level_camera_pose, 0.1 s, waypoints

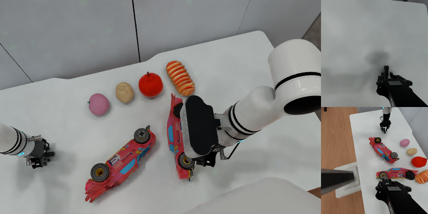R 86 580 169, -27 96 -1, -2 0 100, 20. L -341 723 208, -4 99 14, -19 -14 97, 31. Camera 748, 0 89 45, 100 0 0
R521645292473596499498500600020 L415681302496599514481486597031

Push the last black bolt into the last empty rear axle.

R520646292472596499498500600000 L415683303496599514481486597033
